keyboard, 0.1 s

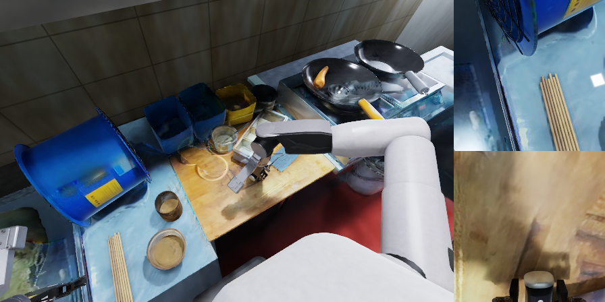R 110 729 411, 0 99 15, -69 -11 71, 40. L -401 615 36, -9 93 34, 97 0 25, 69. Camera 746, 0 81 59, 100 0 0

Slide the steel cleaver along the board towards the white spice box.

R> d1 r20 s3 x1
